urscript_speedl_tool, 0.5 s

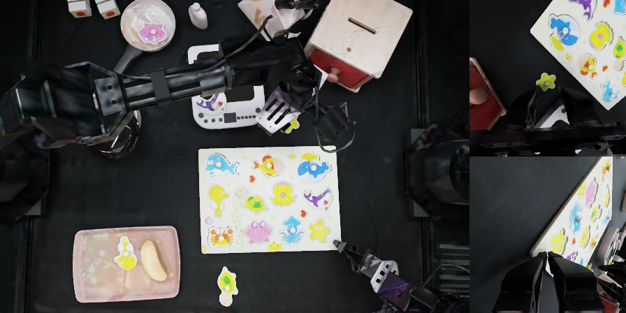R 230 653 -142, -63 67 39, -57 -74 37, 0. L 127 639 122, 18 96 -24, -69 -5 -72, 33. Camera 677, 2 100 7, 100 -2 0

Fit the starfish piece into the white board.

speedl(in_tool([-0.001, 0.000, 0.000, 0.00, 0.00, 0.00]), a=5) # right
rq_move(255) # right
speedl(in_tool([-0.021, -0.009, -0.014, -0.12, 0.42, 0.46]), a=5) # left
rq_move(98) # left
